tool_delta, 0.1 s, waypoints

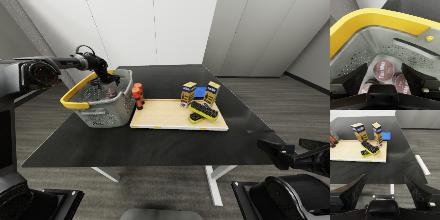R 309 237 124, 0 63 78, 100 -1 2, 106. L -386 322 592, -29 81 51, 88 2 48, 94. Camera 439, -1 68 73, 100 1 0

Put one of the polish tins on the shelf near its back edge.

L480497523499500500499
